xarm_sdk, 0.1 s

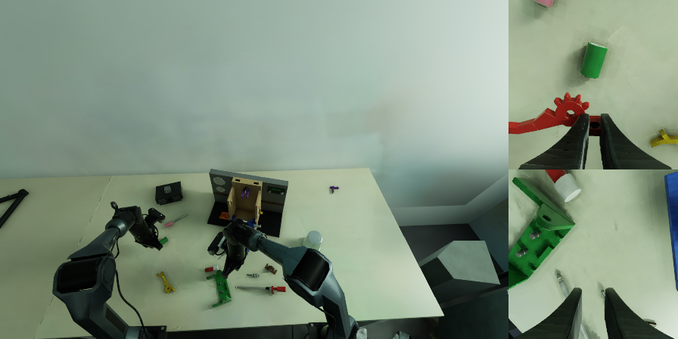R 228 4 80, -13 1 -99, 86 -49 -12, 18. L 322 346 69, -1 0 -100, -57 -82 0, 11. Camera -54 -41 936, 66 -3 -75, -3 -100 1
right.set_servo_cartesian([228.4, 3.8, 79.6, -173.0, 2.9, 60.8])
right.set_gripper_position(157)
left.set_servo_cartesian([322.5, 345.8, 69.3, 179.9, 0.3, -34.8])
left.set_gripper_position(92)

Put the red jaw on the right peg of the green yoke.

right.set_servo_cartesian([225.5, -5.7, 75.5, -171.9, 4.6, 54.9])
right.set_gripper_position(164)
left.set_servo_cartesian([306.9, 317.0, 67.3, 179.8, 0.3, -29.3])
left.set_gripper_position(0)
